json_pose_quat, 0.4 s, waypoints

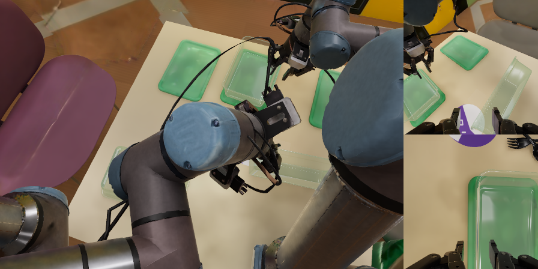R 598 -251 76, 6 16 -98, 38 91 17, 37. L 303 -146 248, 36 -47 -81, -91 -37 -19, 45. Camera 67 -5 769, 42 -1 -91, -1 -100 0
{"right": {"position": [0.598, -0.251, 0.076], "rotation": [0.015, 0.195, 0.977, 0.086], "gripper": 0.037}, "left": {"position": [0.303, -0.146, 0.248], "rotation": [0.091, 0.774, -0.552, 0.298], "gripper": 0.045}}

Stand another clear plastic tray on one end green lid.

{"right": {"position": [0.597, -0.256, 0.101], "rotation": [0.017, 0.194, 0.977, 0.087], "gripper": 0.042}, "left": {"position": [0.305, -0.134, 0.254], "rotation": [0.066, 0.722, -0.616, 0.307], "gripper": 0.046}}
